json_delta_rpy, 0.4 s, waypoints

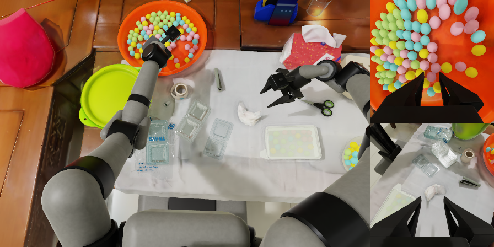R 402 -236 146, -28 61 -74, 91 42 0, 49. L 635 140 30, 45 -7 -89, -65 -71 -27, 34. Camera 86 -13 907, 28 5 -96, 4 -100 -4

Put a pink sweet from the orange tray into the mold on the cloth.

{"right": {"position": {"x": 0.0, "y": -0.2, "z": -0.2}, "grip": 0.56}, "left": {"position": {"x": 1.1, "y": 1.7, "z": 1.0}, "rotation": {"roll": 1.0, "pitch": -0.6, "yaw": -0.3}}}
